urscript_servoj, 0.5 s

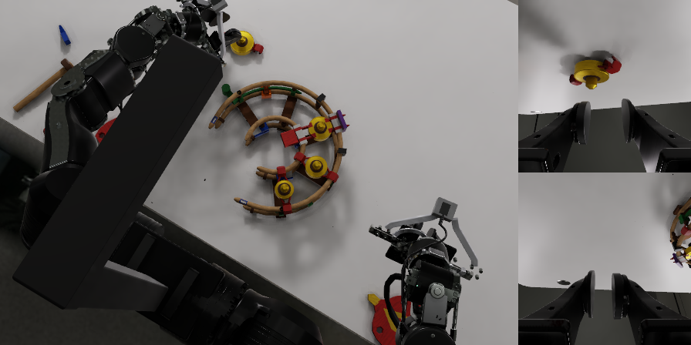R joints -6 57 2 120 58 -13 -68, 277 -273 201, 58 5 -82, -10 99 -1, 19. L joints -43 -31 50 38 -40 -30 9, 465 229 64, 67 -37 -65, 48 88 0, 37. Camera 38 -107 1193, 18 11 -98, 53 -85 0
servoj([-0.1022, 0.9917, 0.0360, 2.1030, 1.0072, -0.2319, -1.1784]) # right
rq_move(197) # right
servoj([-0.7496, -0.5494, 0.8761, 0.6572, -0.7048, -0.5312, 0.1604]) # left
rq_move(141) # left

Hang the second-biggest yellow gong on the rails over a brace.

servoj([-0.1022, 0.9924, 0.0348, 2.1079, 1.0100, -0.2311, -1.1770]) # right
rq_move(199) # right
servoj([-0.7624, -0.4665, 0.9082, 0.5504, -0.6506, -0.5301, 0.0827]) # left
